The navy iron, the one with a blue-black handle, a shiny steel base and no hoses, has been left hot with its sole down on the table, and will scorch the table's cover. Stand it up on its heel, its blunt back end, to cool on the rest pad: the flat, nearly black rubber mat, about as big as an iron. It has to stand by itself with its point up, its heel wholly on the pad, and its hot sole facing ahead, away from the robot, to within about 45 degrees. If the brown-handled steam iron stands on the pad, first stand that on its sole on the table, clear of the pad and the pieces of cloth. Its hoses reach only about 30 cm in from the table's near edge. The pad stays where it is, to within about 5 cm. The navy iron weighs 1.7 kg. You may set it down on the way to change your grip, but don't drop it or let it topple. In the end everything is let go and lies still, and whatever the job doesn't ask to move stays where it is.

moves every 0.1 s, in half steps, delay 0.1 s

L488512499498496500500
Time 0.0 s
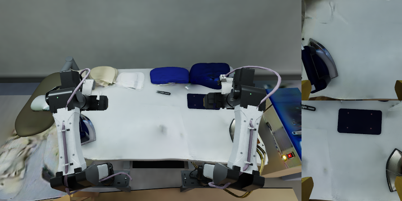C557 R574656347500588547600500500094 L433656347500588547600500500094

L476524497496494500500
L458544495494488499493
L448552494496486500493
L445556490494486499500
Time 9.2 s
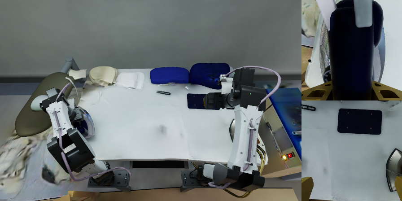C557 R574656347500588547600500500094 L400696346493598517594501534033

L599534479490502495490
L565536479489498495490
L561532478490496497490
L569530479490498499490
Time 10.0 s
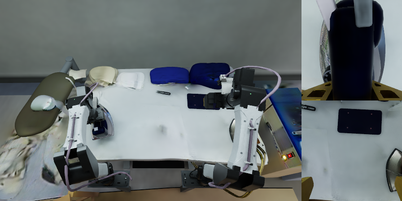C557 R574656347500588547600500500094 L428695346497598520597498525033

L575536474488498503490
L557536474488496503490
L559534476488496503490
L561536478487494505490
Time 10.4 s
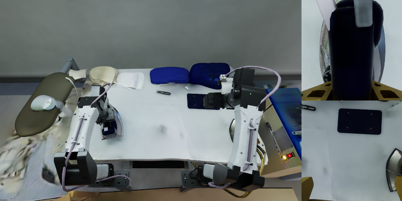C557 R574656347500588547600500500094 L441695346499598520598497521033

L569536477487496507490
L553536478487494507490
L553536480487494507490
L554536484487494509490
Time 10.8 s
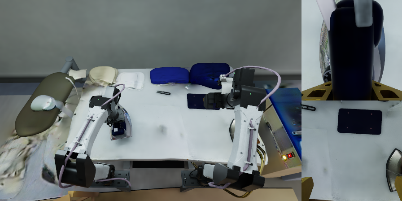C557 R574656347500588547600500500094 L454695345501598520598495517033

L564536489489496511490
L549536493489496511490
L552532500491496511490
L558526506495496511490
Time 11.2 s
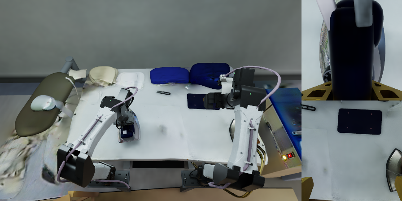C557 R574656347500588547600500500094 L465697342502599517599495514033

L569522512497496512490
L555520510497496510490
L555522510497496510490
L557524510497496512490
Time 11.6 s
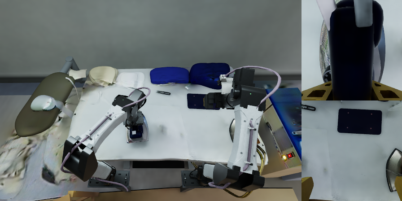C557 R574656347500588547600500500094 L477697341503599516599495511033

L569524512498498514490
L555524508498498514490
L556524506499498512490
L557524508498498514490
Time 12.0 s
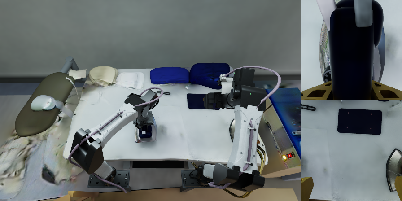C557 R574656347500588547600500500094 L490697341504599516600495508033

L569524512500498514490
L555524510500498514490
L555524508501498512490
L557526508500500514490
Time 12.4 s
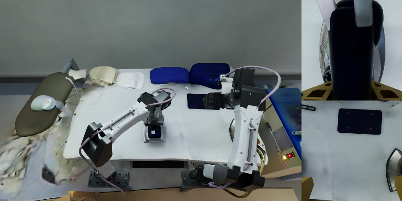C557 R574656347500588547600500500094 L502697341504599515600495505033

L567528509502500514490
L551530510503500512490
L551532508503500512490
L549536509502500514490
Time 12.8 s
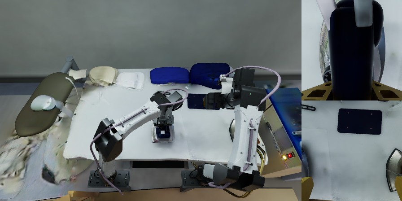C557 R574656347500588547600500500094 L514698341504599514600496502033

L547538513505500513490
L541546511505500513490
L529550507505500513490
L519544510505498513490
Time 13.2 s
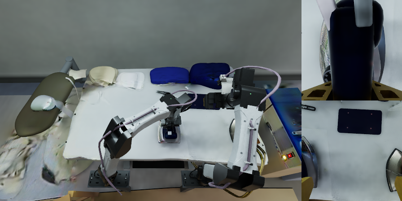C557 R574656347500588547600500500094 L523701341504599513600496500033

L509546511507496513490
L503546512507496511490
L499546512507498511490
L491544509505498513490
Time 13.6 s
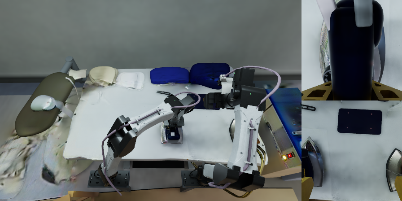C557 R574656347500588547600500500094 L527704342505599514600495500033

L481550504502498516490
L478558500502498518490
L478562500502498518490
L476562499502498520490
